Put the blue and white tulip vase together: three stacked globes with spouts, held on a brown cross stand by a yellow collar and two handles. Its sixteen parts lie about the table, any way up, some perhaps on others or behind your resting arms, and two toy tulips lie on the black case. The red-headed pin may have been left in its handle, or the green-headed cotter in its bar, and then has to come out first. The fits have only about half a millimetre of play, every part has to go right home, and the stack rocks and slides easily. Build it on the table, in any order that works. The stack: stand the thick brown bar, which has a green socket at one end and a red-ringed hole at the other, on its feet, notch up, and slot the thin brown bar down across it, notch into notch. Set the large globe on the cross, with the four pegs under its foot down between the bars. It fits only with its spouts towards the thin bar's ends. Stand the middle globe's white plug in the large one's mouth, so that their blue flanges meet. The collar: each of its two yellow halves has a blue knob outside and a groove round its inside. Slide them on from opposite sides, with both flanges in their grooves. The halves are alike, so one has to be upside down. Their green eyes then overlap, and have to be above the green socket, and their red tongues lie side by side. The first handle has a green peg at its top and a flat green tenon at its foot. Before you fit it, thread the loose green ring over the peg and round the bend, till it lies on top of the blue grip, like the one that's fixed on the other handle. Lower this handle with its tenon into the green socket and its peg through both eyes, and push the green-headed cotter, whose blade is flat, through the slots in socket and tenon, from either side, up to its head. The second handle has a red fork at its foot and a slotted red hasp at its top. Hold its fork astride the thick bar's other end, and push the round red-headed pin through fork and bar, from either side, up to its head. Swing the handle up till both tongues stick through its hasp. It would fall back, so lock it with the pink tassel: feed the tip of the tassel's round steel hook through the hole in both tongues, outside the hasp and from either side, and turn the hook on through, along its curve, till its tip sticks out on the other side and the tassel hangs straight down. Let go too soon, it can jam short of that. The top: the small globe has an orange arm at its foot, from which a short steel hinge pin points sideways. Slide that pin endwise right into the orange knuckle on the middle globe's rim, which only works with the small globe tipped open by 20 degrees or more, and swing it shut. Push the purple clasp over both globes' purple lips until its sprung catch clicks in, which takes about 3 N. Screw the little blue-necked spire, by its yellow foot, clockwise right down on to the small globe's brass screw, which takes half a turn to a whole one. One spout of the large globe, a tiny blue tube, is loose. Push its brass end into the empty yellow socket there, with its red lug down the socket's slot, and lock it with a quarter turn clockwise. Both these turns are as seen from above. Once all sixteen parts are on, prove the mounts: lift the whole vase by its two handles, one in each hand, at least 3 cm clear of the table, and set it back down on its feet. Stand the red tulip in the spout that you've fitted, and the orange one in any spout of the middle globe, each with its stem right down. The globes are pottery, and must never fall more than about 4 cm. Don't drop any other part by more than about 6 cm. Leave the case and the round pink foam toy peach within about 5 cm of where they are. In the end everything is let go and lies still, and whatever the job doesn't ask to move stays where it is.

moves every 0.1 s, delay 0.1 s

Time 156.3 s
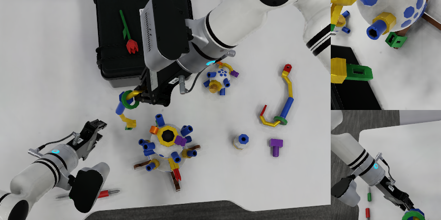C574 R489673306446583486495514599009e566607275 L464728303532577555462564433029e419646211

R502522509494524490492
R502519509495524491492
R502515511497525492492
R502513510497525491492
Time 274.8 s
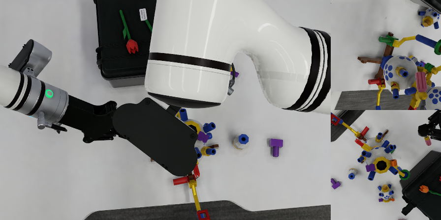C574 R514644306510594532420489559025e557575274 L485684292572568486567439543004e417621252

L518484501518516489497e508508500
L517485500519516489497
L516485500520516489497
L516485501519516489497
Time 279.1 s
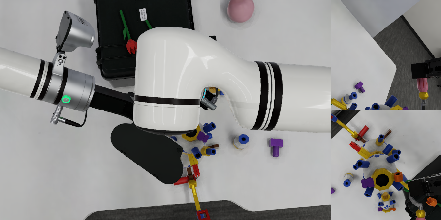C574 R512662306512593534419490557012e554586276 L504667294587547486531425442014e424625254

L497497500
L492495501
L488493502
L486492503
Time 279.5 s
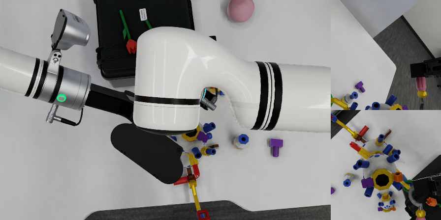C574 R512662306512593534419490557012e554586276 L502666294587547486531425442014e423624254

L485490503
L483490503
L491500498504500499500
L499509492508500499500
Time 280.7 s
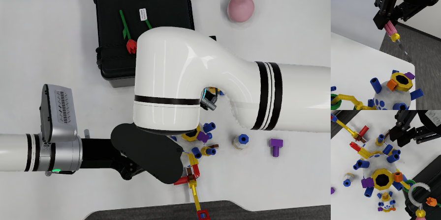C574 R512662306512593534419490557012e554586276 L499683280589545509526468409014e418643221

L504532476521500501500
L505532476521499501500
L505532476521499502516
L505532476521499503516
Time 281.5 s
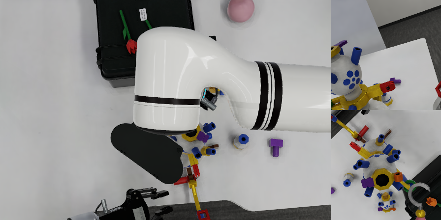C574 R512662306512593534419490557012e554586276 L502710261584539537522537410029e438649187

L505527480517498504500e512498490
L503526481515498504500
L504520486513498504500
L504516488510498503500
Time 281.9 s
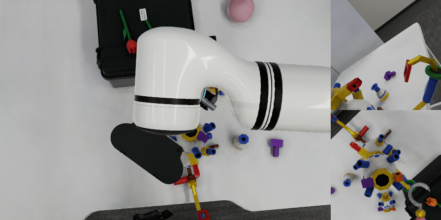C574 R512662306512593534419490557012e554586276 L504721254581536546518559422029e444649184

L503511491508498502500
L503509493506499501500e498502507
R504501496498501503490 L503503498503499500500e494501505
R508502492495503506490
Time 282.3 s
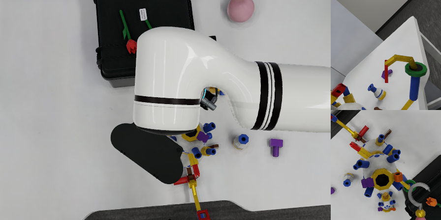C574 R512663306511594533419490557012e556586276 L505727249578533553517570431029e447650186

R515503488493505510490
R519504486491506512490
R525509483488508514490
R526512482487511516490 Le492499501
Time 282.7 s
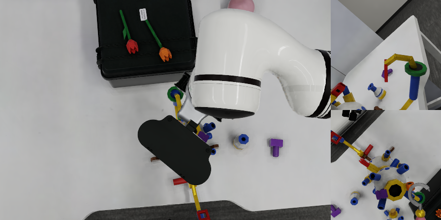C574 R516664300499598521424486563012e569589277 L505727249578533553517570431029e446650186

R527518481486512516490 Le491499501
R525522481486513515490
R523528482486514514490
R521531483488514514490
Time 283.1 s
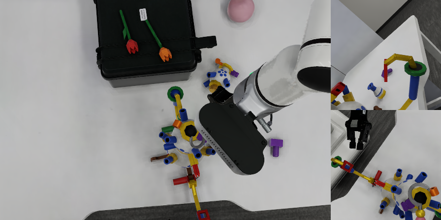C574 R524670293482598505436485575012e589597274 L505727249578534553517570431029e444650186

R519534483491515515490
R518535483494516515490e541542453
R517537485496516515490e536544445 Le492500502
R515540484497516515490 Le491499502
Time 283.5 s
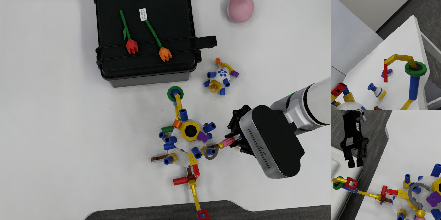C574 R531682288462592498455484588012e607611261 L505727249578533553517570431029e444650186

R512542485498516515490
R510543487499515516490
R507545489499514515490
R506545490498514515490
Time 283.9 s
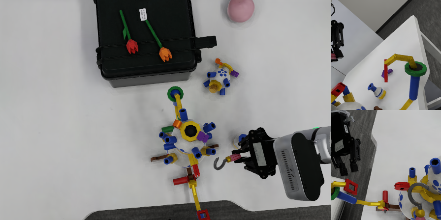C574 R536701283441580506478477595012e615628235 L505727249578533553517570431029e442649186

R500541492498511514490
R498538494498510512490
R489529498498508509490 Le493500503
R483523499498506507490 Le492499503
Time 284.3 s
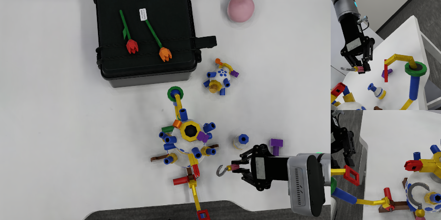C574 R537717280430570514494476597012e610639222 L505727249578533553517570431029e441649186

R480513503500503504490e480515499
R483508504
R489503502
R496501501
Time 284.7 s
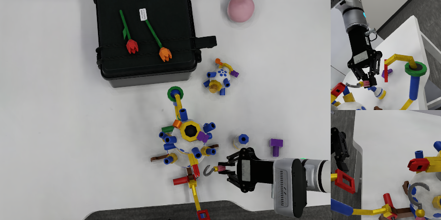C574 R530722280427566516500476597012e604644221 L505727249578533553517570431029e440649186

hold
hold
L507500501
L514499502500501501500
L523498503500501502500
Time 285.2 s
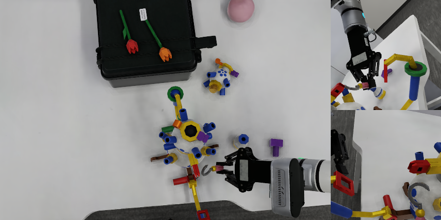C574 R530722281427566516500476597012e603644221 L507727250578534553516570431029e440649186

L526499504
L526500505
L523501506499500501500
L519503507
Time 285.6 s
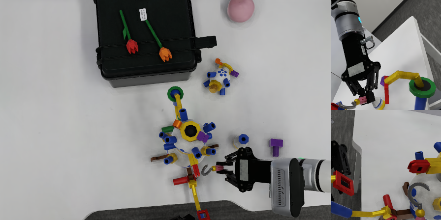C574 R530722281427566516500476597012e603644221 L516727252578536552514570430029e445650186

L516504507
L512505506
L509503506e500504511
L504501504e497502507
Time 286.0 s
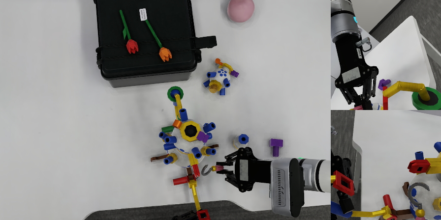C574 R530722281427567516500476597012e603644221 L522728255577536552514570430029e448651188

hold
L499502500500500500471
L500501500500500500471
L501499501500499500483
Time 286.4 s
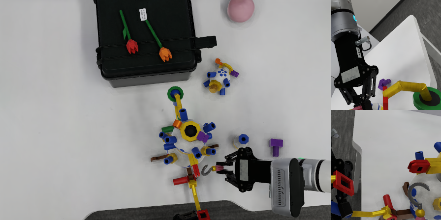C574 R530722281427567516500476597012e603644221 L523729255577536552514570430016e447651190

L501500500500499500487
L500500500500500500487
L500500500499500499487
hold
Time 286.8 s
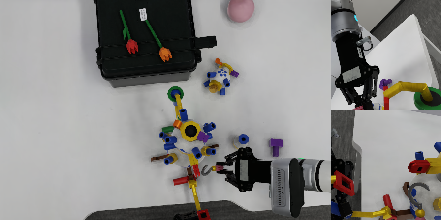C574 R530722281427567516500476597012e603644221 L523729256577536552514570430014e447651190

hold
hold
hold
L500497501496500500490
L500494502491500499490
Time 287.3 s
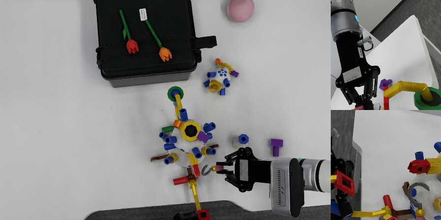C574 R530722281427567516500476597012e603644221 L523728256577536552515569429014e446651190

L499491503488501499490
L498490504487501499490
L498490504487501500490
L498490506486501499490
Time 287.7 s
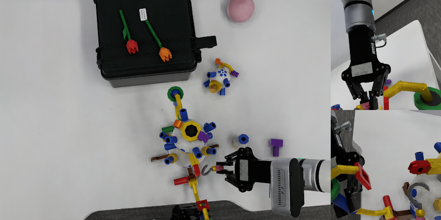C574 R530722281427567516500476597012e603644221 L523724258579542545518553417014e436650192

L498491506487502499490
L498491507487502499490
L498493507488501500490
L499494506490501500490
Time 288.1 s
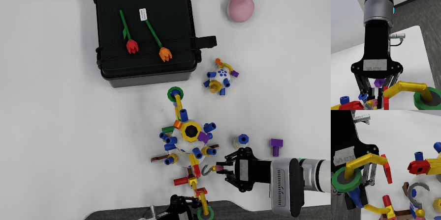C574 R530722281427567516500476597012e603644221 L522720261580548535520534408014e423647205

L499495505492501499490
L499495504493501499490
L499497502496500500490
hold
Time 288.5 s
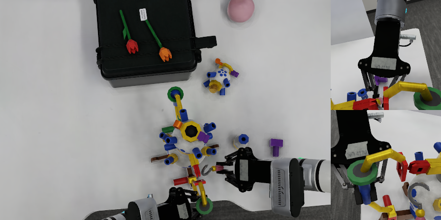C574 R530722281427567516500476597012e603644221 L522718263581551529520522405014e418644216

hold
hold
hold
L500498501498500499490
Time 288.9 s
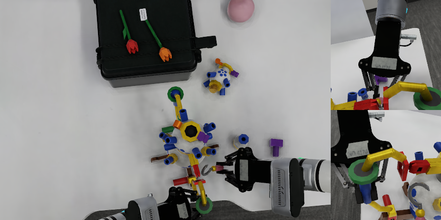C574 R530722281427567516500476597012e603644221 L522718263581551529520522405014e418644218

L500497503496500499490
L500496504494501499490
L500496504494501499490
L500496504494500499490
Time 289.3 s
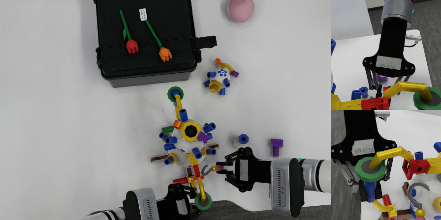C574 R530722281427567516500476597012e603644221 L521717265582552526521515403014e417642222

L500497504494500499490
L500497504494501499490
L500497504494501499490
L500497504494500499490
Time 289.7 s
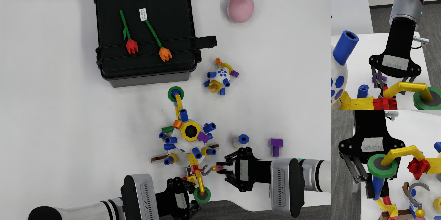C574 R530722281427567516500476597012e603644221 L521716266583552521521506402014e416639229

L500497505494500499490
L500498503497501499490
Le501501498
hold
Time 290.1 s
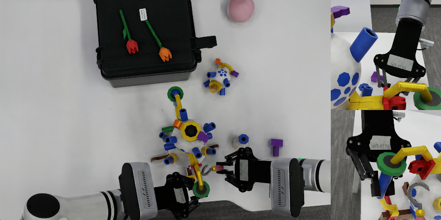C574 R530722281427567516500476597012e603644221 L521715268583553517521499402014e416637233

hold
hold
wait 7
R501499500507506500490
R502498500514512499490
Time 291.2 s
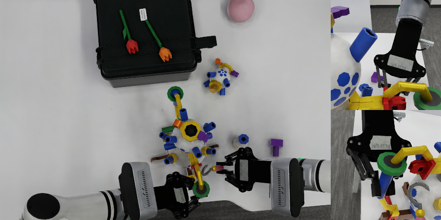C574 R530722281427566519501474597012e603644218 L521715268583552517521499402014e416638232

R503499496516516498490
R503498498516517498490
R503498499516518499490
R503498499516518499490
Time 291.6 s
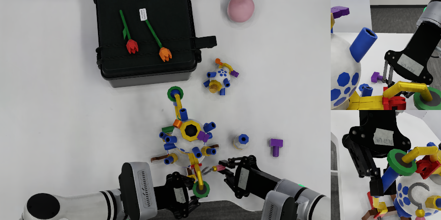C574 R531721282435560548517450585012e595646197 L521715268583552517521499402014e416638232

R502497499515519500490
R503497500515520501490
R501497500513519502490e445496484
R498495501512518503490e476497494
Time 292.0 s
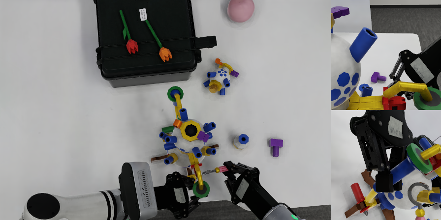C574 R533720281451546574531430564012e573646181 L521715268583552517521500402014e416638232

R499498500506512502490
R499503498500507502490
R491500498
R491500498
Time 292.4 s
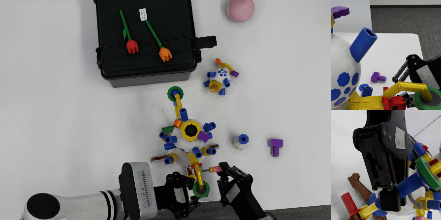C574 R530719281460539583540426554012e567645180 L521715268583552517521500402014e416638232

R492501498
R491501498
R492499498500502500490
R493497498
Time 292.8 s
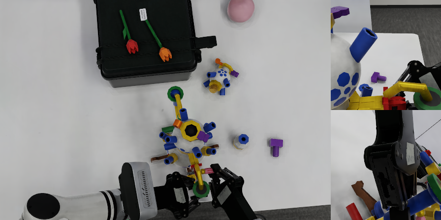C574 R526719280460539583540425554012e567645179 L521715268583552517521500402014e416638232

R497496499499503501490
R500493500
R501493500
R502494499
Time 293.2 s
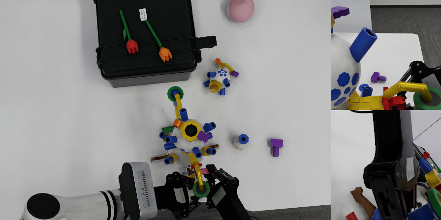C574 R524717280462539584542426553012e566644178 L521715268583552517521500402014e416638232

R502497499
R502499499
hold
hold
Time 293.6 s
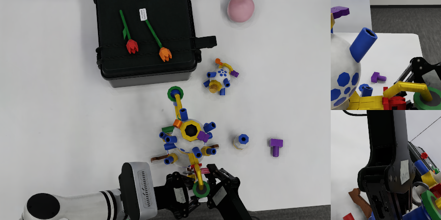C574 R524716280462539584542426553012e566643177 L521715268583552517521500402014e416638232

hold
R502500499
R503500499501501499490
R503500500
R502501500
R502500501
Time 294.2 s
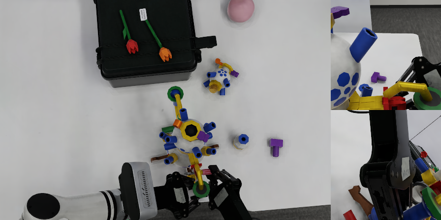C574 R525716279463539585541425552012e566643176 L521715268583552517521500402014e416638232

R503500501
R503500502500499502490e513502502
R503501501499498503490e517503504
R502502500
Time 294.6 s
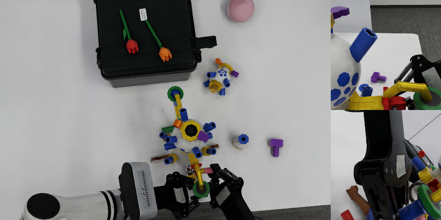C574 R526716280462538584543426553012e568643177 L521715268583552517521500402014e416638232

hold
hold
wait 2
R501500501500498502490
R502501501499497503490
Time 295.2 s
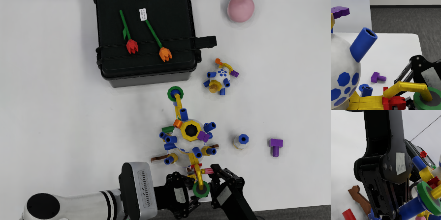C574 R526716280460538583543427554012e571644178 L521715268583552517521500402014e416638232

R502502501499497504490
R501502501499498505490
R500502500499498505490
R499502500499498506490
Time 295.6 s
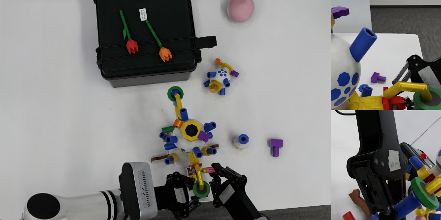C574 R526717280455537581546431557012e576645181 L521715268583552517521499402014e416638232

R498502500499498506490
R498502500499499506490
R499502500499499506490
R499502500499498506490
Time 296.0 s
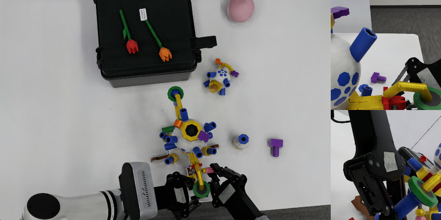C574 R525718280450535579551437559012e579647184 L521715268583552517521499402014e416638232

R499502500499498506490
R500502501499499506490e499504508
R500502501500499503490e496502503
R497501500500499503490
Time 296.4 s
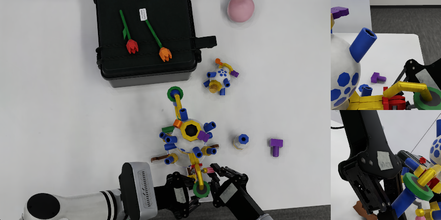C574 R525718280446532578554442561012e581648188 L521715268583552517521500402014e416638232

R497501500499499505490
R498501500499499504490
R498501500499499504490
R498501500499499505490
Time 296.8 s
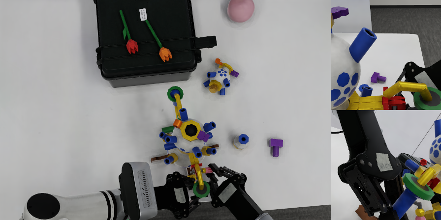C574 R524719280443530577556447563012e581649190 L521715268583552517521500402014e416638232

R499501500500499503490
R499501500500500504490
R498501500499500505490
R498501500499500504490
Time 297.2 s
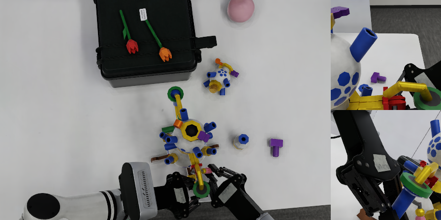C574 R524719280441528576559451564012e581650193 L521715268583552517521499402014e416638232

R498500500499500504490
R497501500499500505490
R498501501499500504490
hold
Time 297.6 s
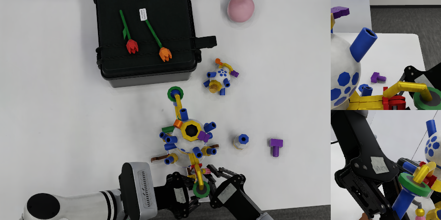C574 R523720280439526575561455565012e581651196 L521715268583552517521499402014e416638232

Re494501498
Re494500498
hold
hold
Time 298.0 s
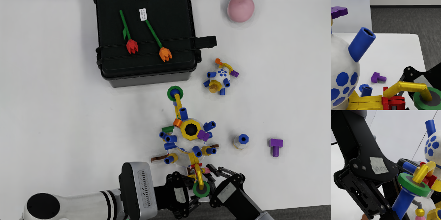C574 R523720280439525575562456565012e580651196 L521715268583552517521500402014e416638232

hold
R500500500500501500514
R500500500500501500510
R504498494500500500507
R508496489
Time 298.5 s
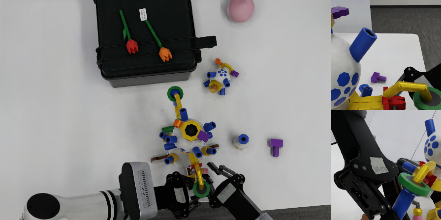C574 R523720280439525575562456565021e580651195 L521715268583552517521500402014e416638232

R512496483
R514495480
R509497487
R504500494
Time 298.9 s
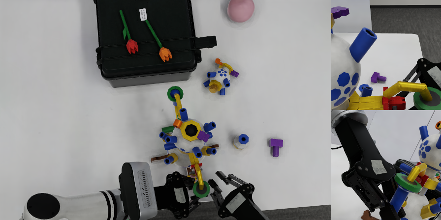C574 R528718275439525575562456565021e582649191 L521715268583552517521500402014e416638232

hold
hold
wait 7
L499500499500499500490
L497500499
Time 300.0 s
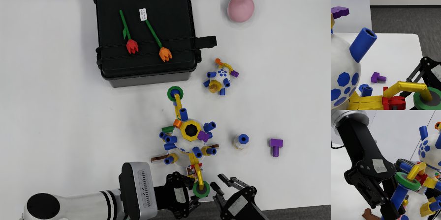C574 R528718274439525575562456565021e583648190 L521715268583552518521499402014e416638232

L495500499500498500490
L494499499
L494500499500497500490
L494500500
